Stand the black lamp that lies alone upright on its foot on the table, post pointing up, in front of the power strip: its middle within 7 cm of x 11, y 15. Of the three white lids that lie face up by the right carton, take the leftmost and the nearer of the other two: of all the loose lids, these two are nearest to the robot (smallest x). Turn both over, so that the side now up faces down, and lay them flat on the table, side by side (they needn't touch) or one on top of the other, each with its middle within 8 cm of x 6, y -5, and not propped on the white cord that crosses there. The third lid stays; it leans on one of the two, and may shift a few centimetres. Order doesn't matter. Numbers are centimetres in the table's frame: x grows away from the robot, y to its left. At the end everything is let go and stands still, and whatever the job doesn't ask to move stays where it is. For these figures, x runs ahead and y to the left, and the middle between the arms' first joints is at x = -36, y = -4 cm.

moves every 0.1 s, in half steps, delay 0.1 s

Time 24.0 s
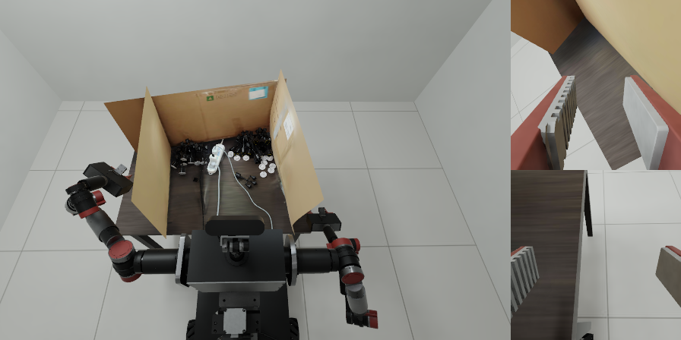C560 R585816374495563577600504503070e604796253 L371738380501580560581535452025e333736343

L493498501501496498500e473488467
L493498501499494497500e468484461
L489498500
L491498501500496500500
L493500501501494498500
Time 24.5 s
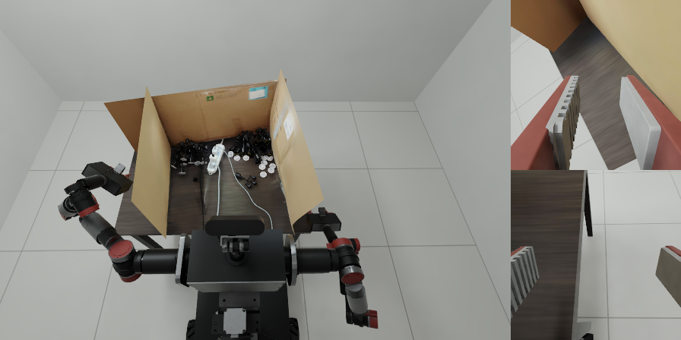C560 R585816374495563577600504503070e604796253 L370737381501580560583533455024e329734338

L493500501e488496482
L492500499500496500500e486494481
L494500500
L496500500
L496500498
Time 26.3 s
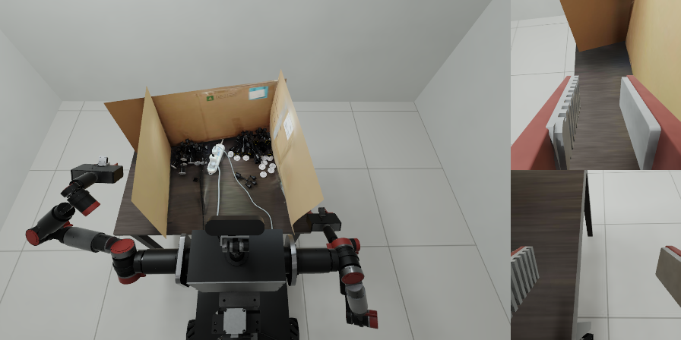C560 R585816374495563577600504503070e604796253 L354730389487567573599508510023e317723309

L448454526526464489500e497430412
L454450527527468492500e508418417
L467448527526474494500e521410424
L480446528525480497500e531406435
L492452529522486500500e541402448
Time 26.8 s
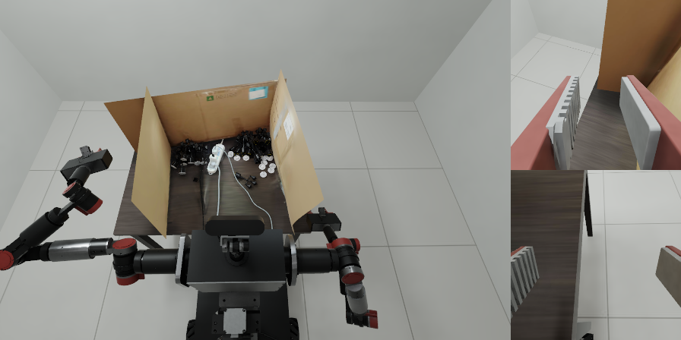C560 R585816374495563577600504503070e604796253 L344716397471549582592492537023e320702289

L507458529518494503500e549406460
L522464531516500504500e555410471
L531476530512502503500e560414481
L536488528507506503500e560424490
L540498523503508503500e557434498
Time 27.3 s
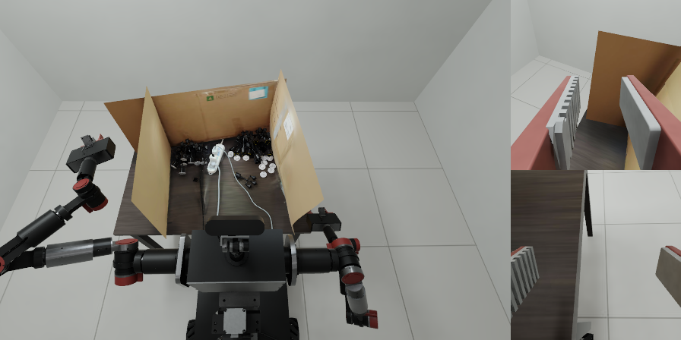C560 R585816374495563577600504503070e604796253 L351707406471536588592487536023e333679281

L539502520500508504500e552444504
L533508516498506504500e543458507
L524510510497504501500e532470507
L515506506e518484503
L504502502e508494501
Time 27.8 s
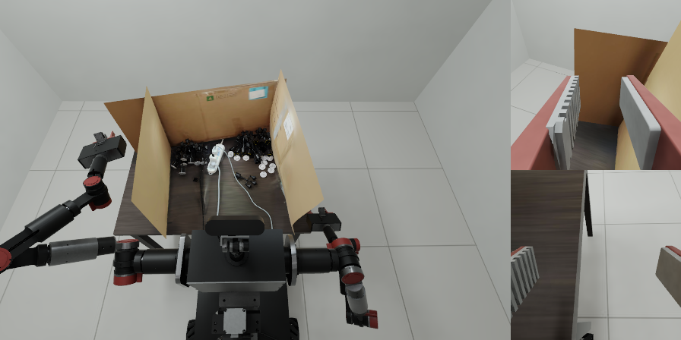C560 R585816374495563577600504503070e604796253 L359709410474537589594489531023e344669281

hold
hold
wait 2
L500492506501502503500e504496502
L502476520504504510500e518484508
L509456541507508520500e540468519
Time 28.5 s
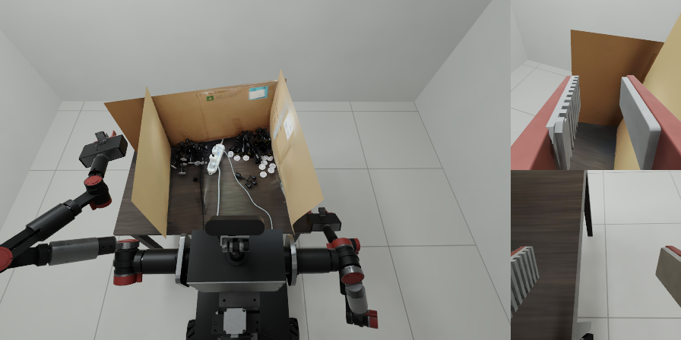C560 R585816374495563577600504503070e604796253 L359707411475535590595492530023e348665284

L524442562507512529500e561456531
L548438578506520537500e580448548
L581450592500528548500e598448562
L619474599494536556500e614454580
L655512601486542561500e626466593
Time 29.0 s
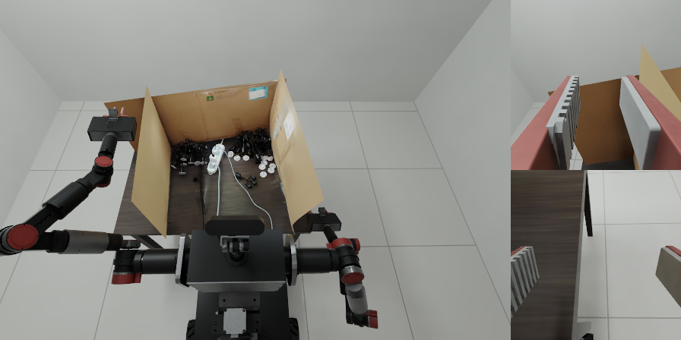C560 R585816374495563577600504503070e604796253 L377692434485523596596528508023e370655297

L682560593477548566500e635484603
L702614577467552569500e643504609
L704662552460552570500e644526607
L694698522457548569500e642548602
L672716493455546566500e638564590
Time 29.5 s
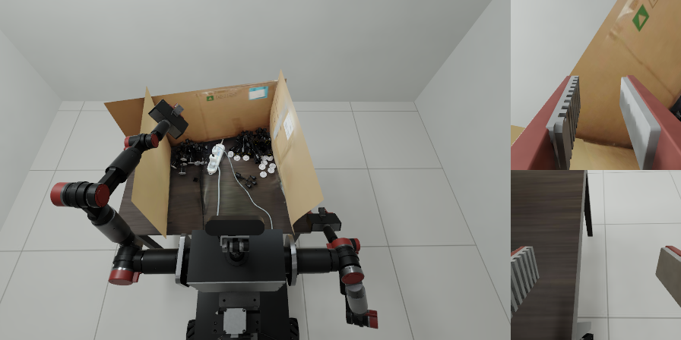C560 R585816374495563577600504503070e604796253 L430724451507551586552571453023e405657322

L647716468457542562500e623576575
L621702448462536556500e608580558
L592674440469532550500e589576541
L567640441475524539500e571566527
L545600454482516527500e551550517
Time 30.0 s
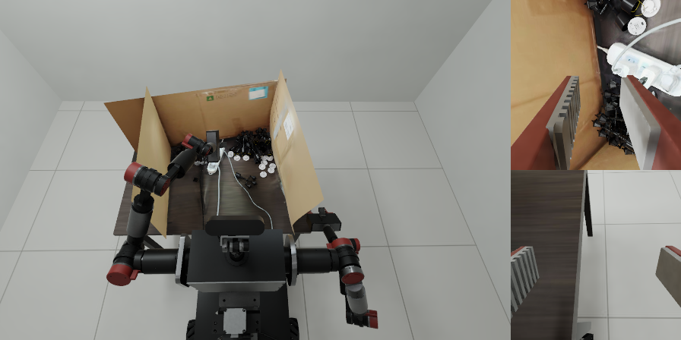C560 R585816374495563577600504503070e604796253 L460774438499578563497562422023e432674337

L525558471489510515500e529530508
L511520489498504506500e510510502
hold
hold
hold
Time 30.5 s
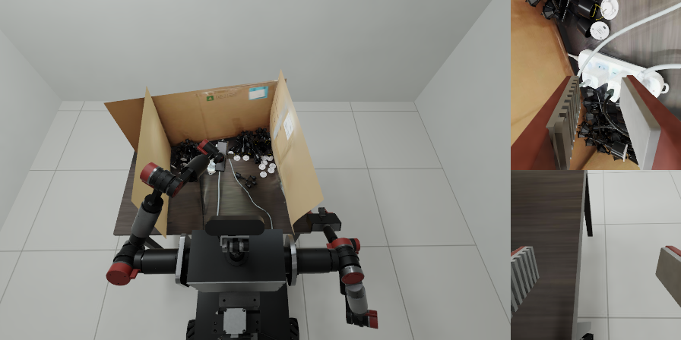C560 R585816374495563577600504503070e604796253 L464781435496581559489559420023e438681340

hold
L505508498497502501500e498504506
L524526490493508506500e501518518
L548550479488516512500e506536526
L565568468485522515500e511552535
L572578461483522515500e514566540
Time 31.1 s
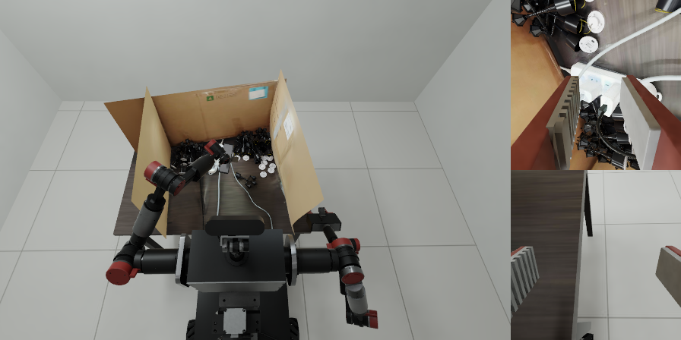C560 R585816374495563577600504503070e604796253 L473790431496584553476551417023e439688345

L574578457483522515500e516578541
L571572458485520515500e518584535
L564564459488514514500e518588529
L553556461489508511500e515586521
L537544468491504507500e513576516
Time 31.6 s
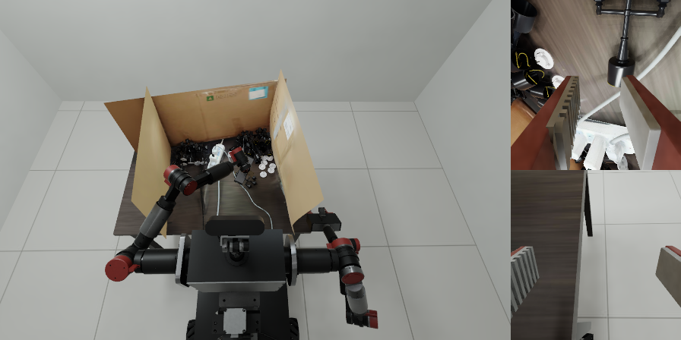C560 R585816374495563577600504503070e604796253 L491807421492590543458536417023e443708353

L521534474491500505500e510564508
L512526481494496504500e509550504
L506516490e508532501
L502506494e503512499
hold
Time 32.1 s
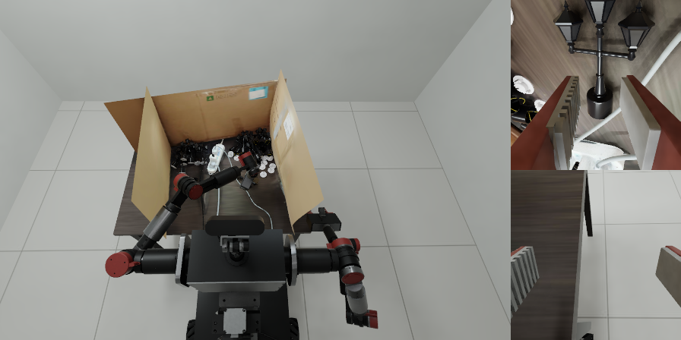C560 R585816374495563577600504503070e604796253 L495813417489591539458532415023e445721355

hold
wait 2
L492522510496500498500e498520504
L478568532487498495500e492558514
L466600545485498489500e487586516
L474584531491500490500e484566513
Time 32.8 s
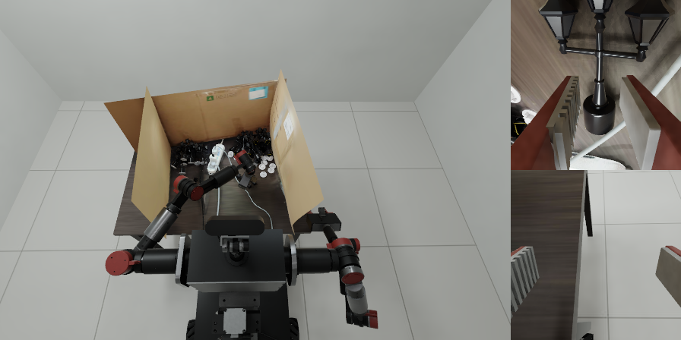C560 R585816374495563577600504503070e604796253 L491825423493594533459528413023e444727356

L489536511e494530504
L499506502
hold
hold
hold
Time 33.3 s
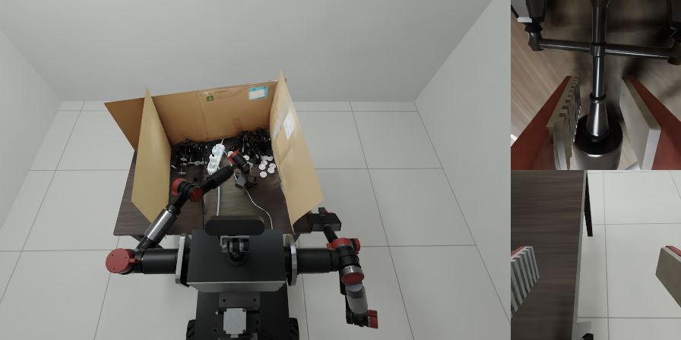C560 R585816374495563577600504503070e604796253 L489829424495595532459527413023e442734358

L500500500499500502494
L500500500499500502494
L501502498498500499489
L500500500500500500490
L500500500500500500492
L500500500500500500494
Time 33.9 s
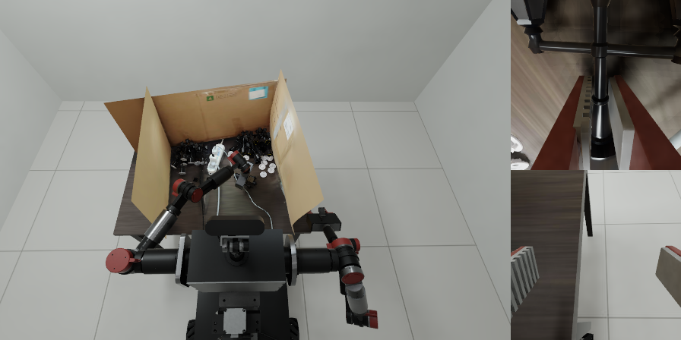C560 R585816374495563577600504503070e604796253 L489830424494595531459526413008e442735358

L500500500500500500495
L500500500500500500495
L500500500500500500495
L510498496499500497504
L520496489498500495500
L523494486499500493500
L518498488
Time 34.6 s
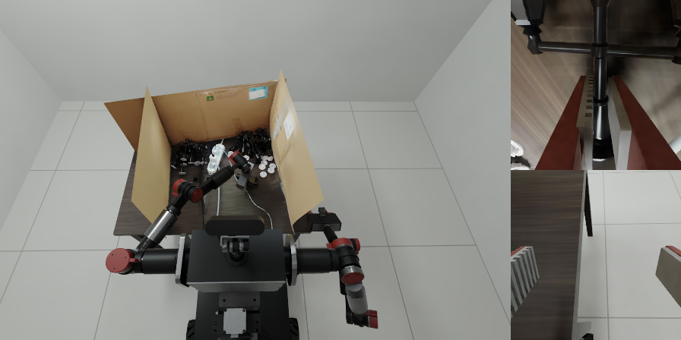C560 R585816374495563577600504503070e604796253 L493829422498595530460527412008e443734357

L516494493
L516492492501500498500
L517492490503500499500
L516492493
L514494493503500499500
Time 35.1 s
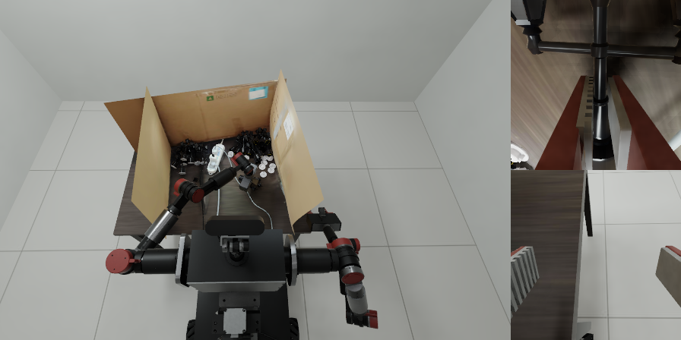C560 R585816374495563577600504503070e604796253 L497827420499595531461528413008e444731356

L509498493
L510468498504502500500
L510442496
L506462500e497476501
L501490503
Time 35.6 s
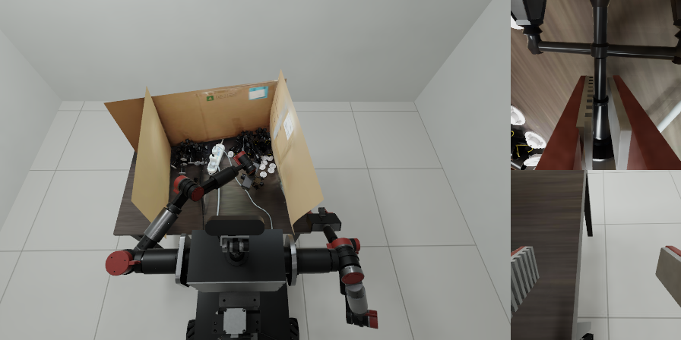C560 R585816374495563577600504503070e604796253 L500819419499594534460531414008e445726356

hold
hold
hold
L498498499503504503500e503496497
L493494497506518511500e503484497
L482486497506534522500e502472496
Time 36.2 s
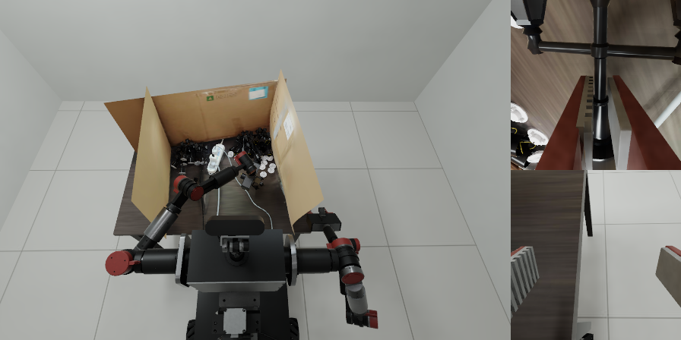C560 R585816374495563577600504503070e604796253 L498819418498593535454530417008e445723355

L476478495509550532500e500462494
L473470491512562539500e499448491
L470464490513572547500e499440487
L468458489514580551500e499434482
L470456483512584555500e498434478
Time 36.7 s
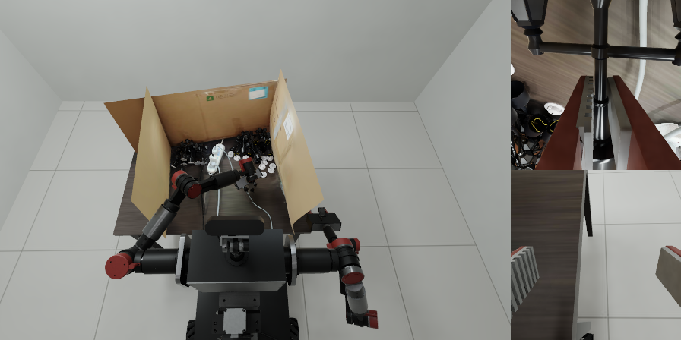C560 R585816374495563577600504503070e604796253 L491812415488586549406507466008e445711352

L475452483513584557500e500436474
L478454480511582557500e499440471
L481456479509578556500e500444470
L484462481510568550500e499452471
L488470482508556542500e500464474
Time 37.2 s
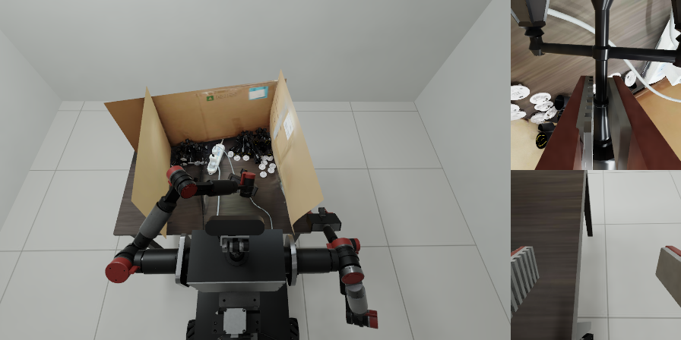C560 R585816374495563577600504503070e604796253 L484800409490573567422453540008e445695345

L492476484506542533500e499472480
L496486490504524517500e500484489
L499496497502508505500e500494496
hold
hold
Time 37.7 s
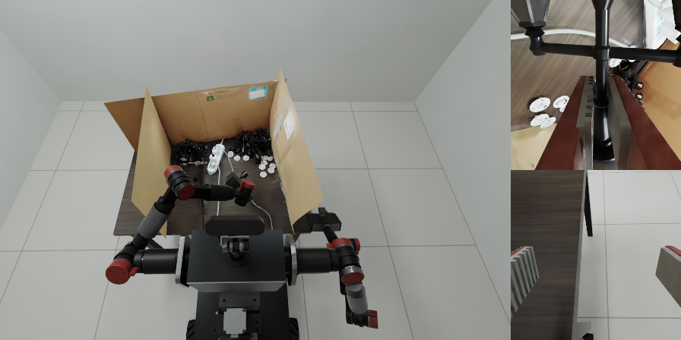C560 R585816374495563577600504503070e604796253 L484798406493571570435443550008e445691342

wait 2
L492502503500502504500e501502503
L469510513503506519500e501510507
L441520523505512535500e503522514
L419526529506518548500e502530520
L402528533507524561500e501540524
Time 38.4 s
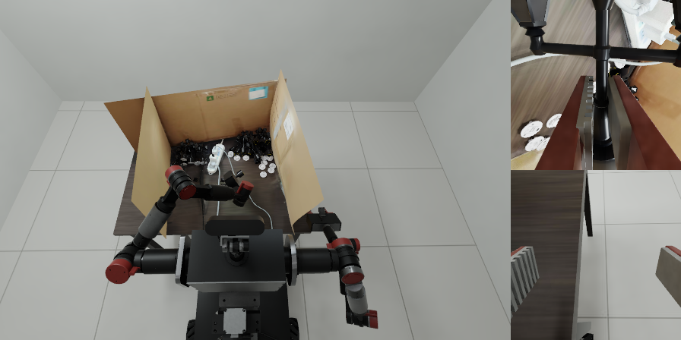C560 R585816374495563577600504503070e604796253 L472801411483565574456428553008e445696345

L392530536507530572500e501548529
L393528534504534580500e501556529
L402522529504536586500e502560527
L415518523503540588500e503566525
L432518517500542589500e502568520
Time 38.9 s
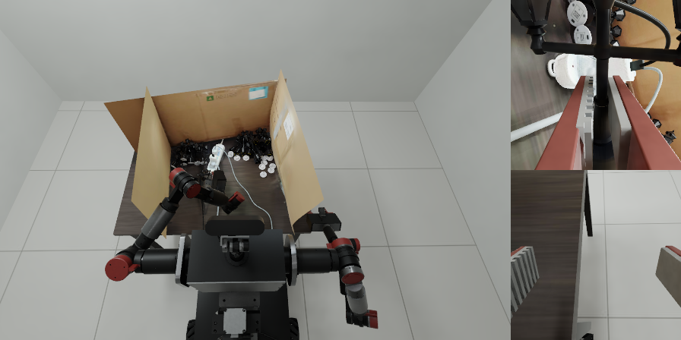C560 R585816374495563577600504503070e604796253 L444807421468540586538422550008e446711352

L452518511501542587500e502570516
L474518500501542581500e502570512
L490522492500540574500e501564509
L501524487501536565500e500558504
L509524482501534555500e502552501
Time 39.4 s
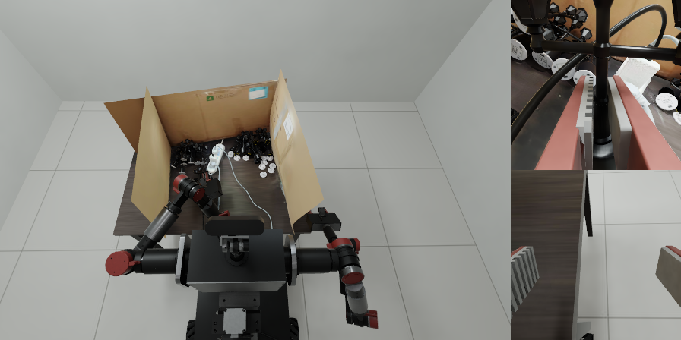C560 R585816374495563577600504503070e604796253 L437811421482518597594476522008e446727355

L513522479500528541500e501540498
L511518483500520530500e501530498
L508510490499512517500e500518500
L504504495500504504500e500506500
hold
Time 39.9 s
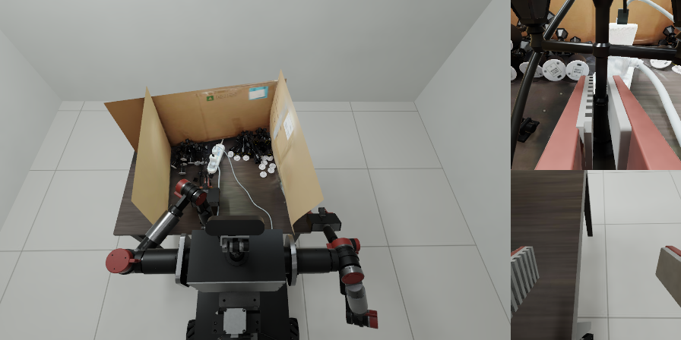C560 R585816374495563577600504503070e604796253 L439815417494515599600499506008e446735355

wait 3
L500502500
L500504500
L500506500e470508520
L500506500e463510526
L497506501
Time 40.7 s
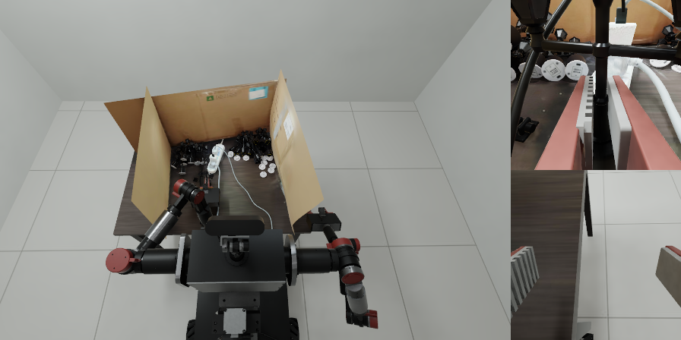C560 R585816374495563577600504503070e604796253 L439816417494514599600500506008e443737357

L500506500
L500504500
L500504500e483506510
L500506500e480508511
L498506499
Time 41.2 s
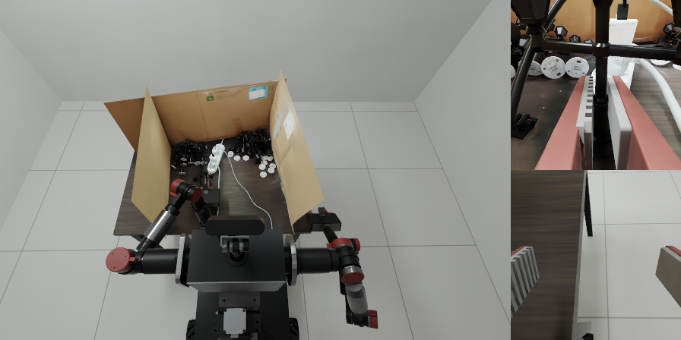C560 R585816374495563577600504503070e604796253 L439817417494514599600500506008e440738359

L500506500
L500504500
L500504500
L500506500
L500506500
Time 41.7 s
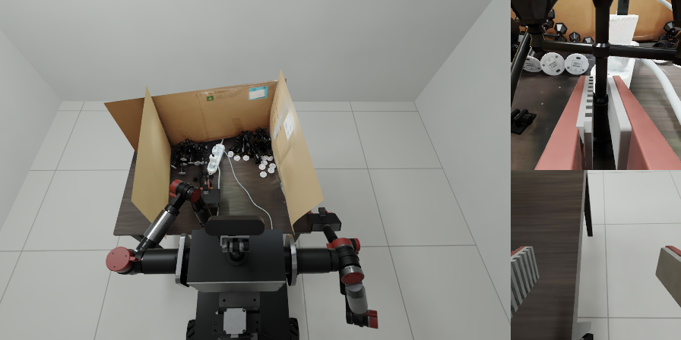C560 R585816374495563577600504503070e604796253 L440818417494515599600499506008e439740359

L500506500
L500504500
L500500500
hold
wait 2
L500500500500500500515
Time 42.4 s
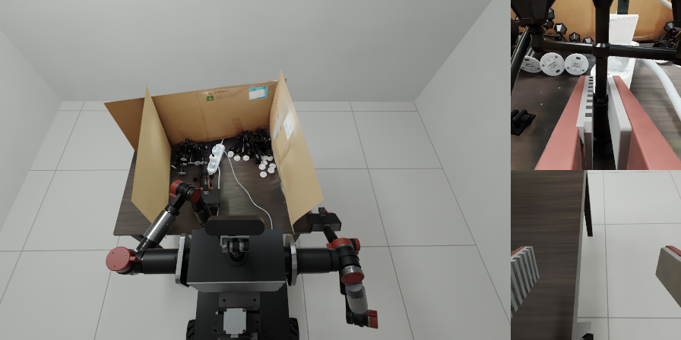C560 R585816374495563577600504503070e604796253 L440818418494514599600500506008e439740359

L500500500500500500515
L500500500500500500508
hold
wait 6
L502498475e509504495
L504494432e522508483
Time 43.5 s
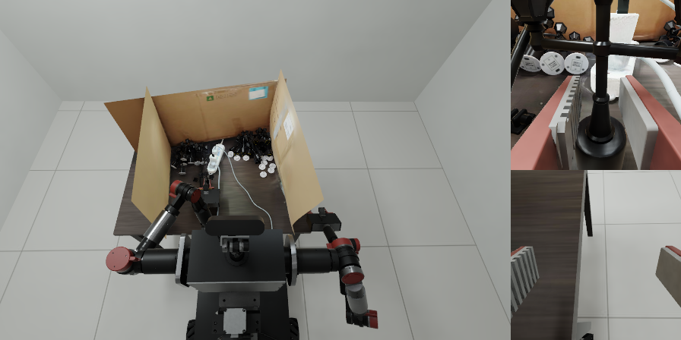C560 R585816374495563577600504503070e604796253 L439818416494514599600500506022e440741359

L505492426e525508480
L502496464e513504490
L500500494
hold
hold
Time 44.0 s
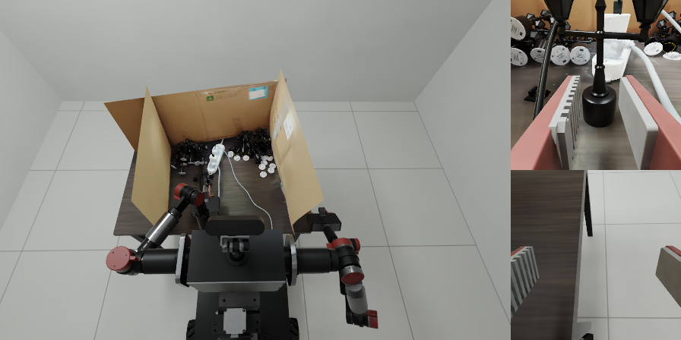C560 R585816374495563577600504503070e604796253 L440817406494515599600500506022e443740356

hold
L538472496498508499533
L577446493496518500533
L590436502497522501522e494432508
L591436510498524499510e481432514
L585436524497522497500
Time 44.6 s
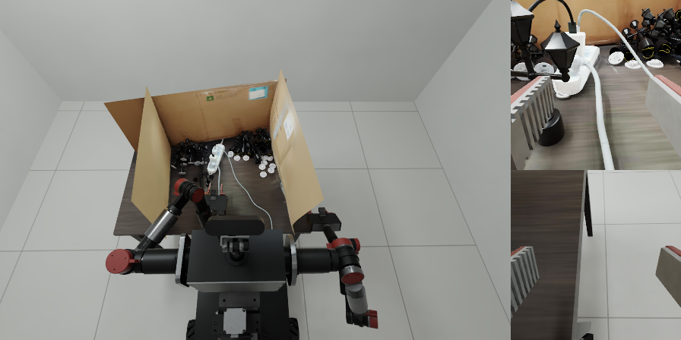C560 R585816374495563577600504503070e604796253 L458805406509517598600499491054e444729357

L584436539496522498500
L548460526498512499500
L510488508
hold
hold
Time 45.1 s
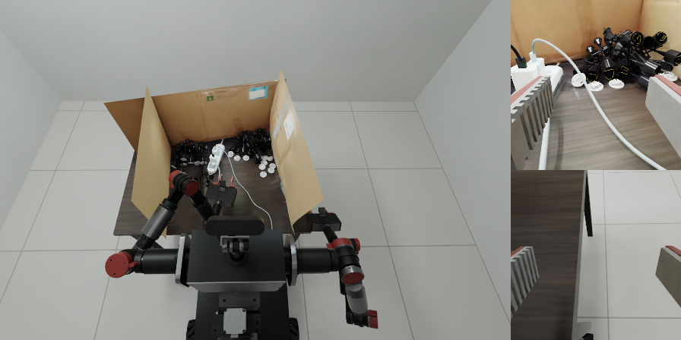C560 R585816374495563577600504503070e604796253 L469797411519519596598498481054e441718357

hold
L510508502497502501500e500502500
L537530511493504501500e502512501
L569552522490510502500e506526500
L595566526486516503500e509536499
L612570527484518502500e507542499
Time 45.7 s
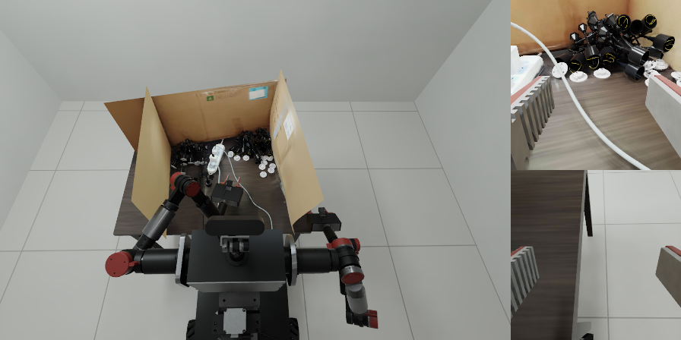C560 R585816374495563577600504503070e604796253 L483807415525527593597499474054e442722357

L620562528488520504500e510546498
L616552524490522504500e509544495
L598540519492522503500e506538496
L576524516495518502500e506528496
L544514509497510503500e503516497
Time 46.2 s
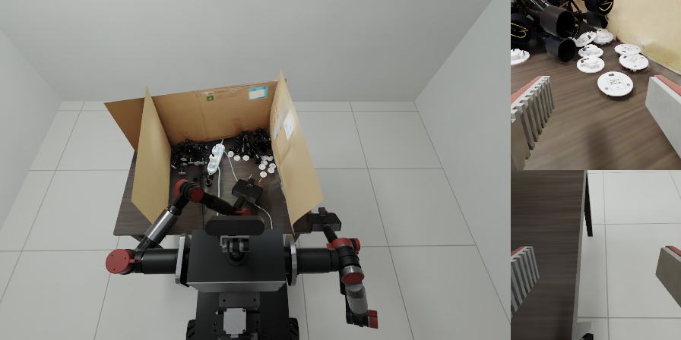C560 R585816374495563577600504503070e604796253 L511819422541536584590499456054e444731356

L514506502e501506498
hold
hold
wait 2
L505506509e501508498
L513520525e504530495
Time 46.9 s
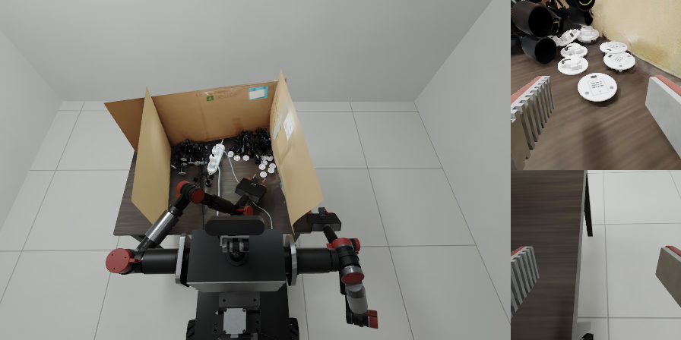C560 R585816374495563577600504503070e604796253 L513820423542536583589500455054e445736356

L520536541500502500500e504550491
L523542544e505560487
L520538536500504500500e504556484
L513526521e503538488
L506510507e502516494
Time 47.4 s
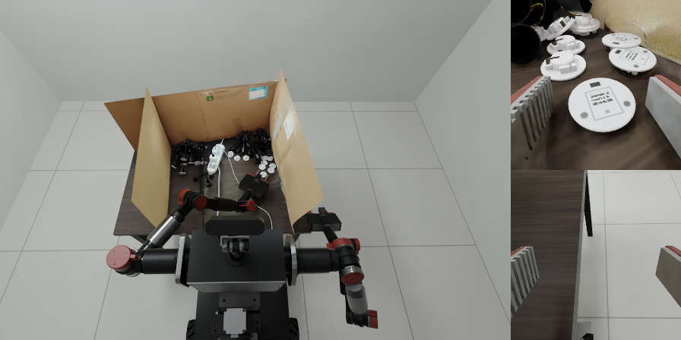C560 R585816374495563577600504503070e604796253 L518829433544536582588500453054e446746353

hold
hold
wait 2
L500500500500500500495
L500500500500500500495
L500500500500500500493
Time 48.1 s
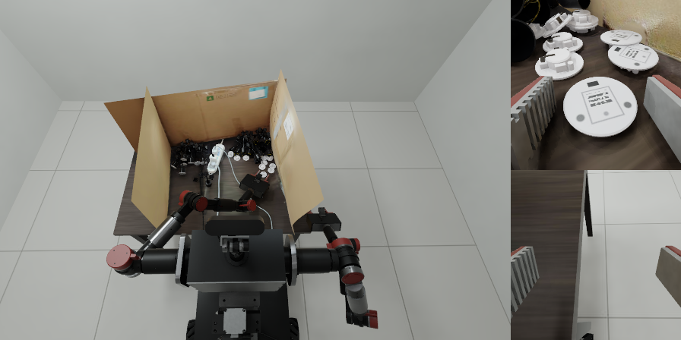C560 R585816374495563577600504503070e604796253 L518829433544536582588500453051e446747353

L500500500500500500493
L498500499500500500493
L500500500500500500493
L500500500500500500493
L501500498500500500493
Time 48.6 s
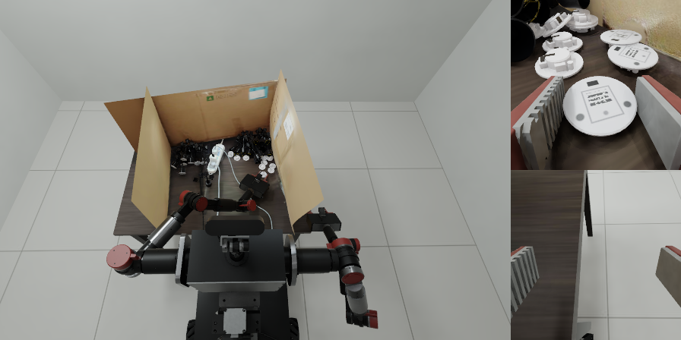C560 R585816374495563577600504503070e604796253 L518829433544536582588500453038e446747353

L500500500500500500493
L500502500500500500493
L500500500500500500495
L500500500500500500495
L493480491500500500506
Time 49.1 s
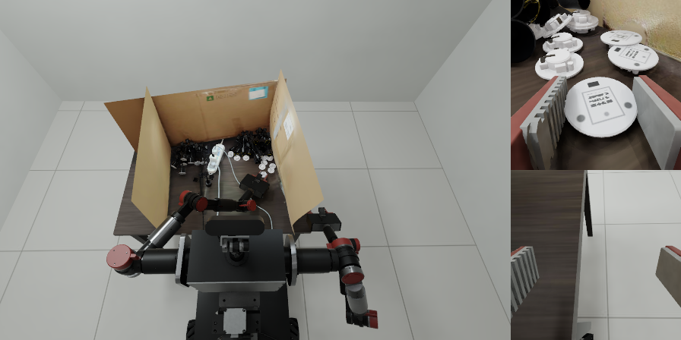C560 R585816374495563577600504503070e604796253 L518829433544536582588500453037e445744353

L488460478
L486428477
L485404479
L492440492
L498482504
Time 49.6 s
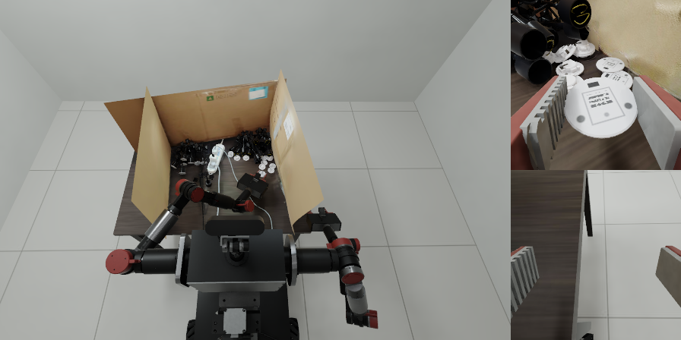C560 R585816374495563577600504503070e604796253 L516813428544536582588500453037e444730356

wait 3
Le500502500
L501500498498498495500e499504502
L502500496496494490500e499506502
L502498494493492484500e499508502
L503498493491490479500e497508501
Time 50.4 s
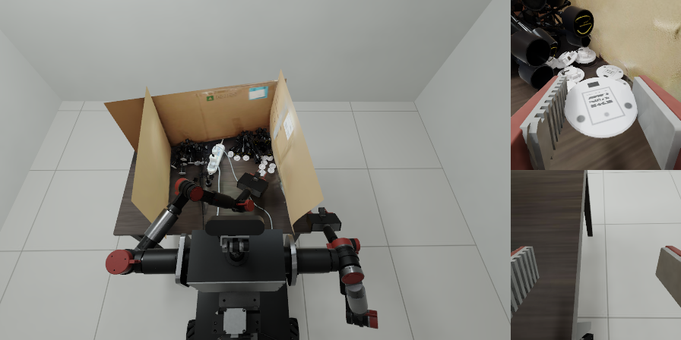C560 R585816374495563577600504503070e604796253 L516813427544535583589492456037e444729357

L504498491490488476500e497510503
L505498489488486471500e497512503
L504498491486484466500e495512502
L502496490485482463500e494514504
L500496489482478460500e494514504
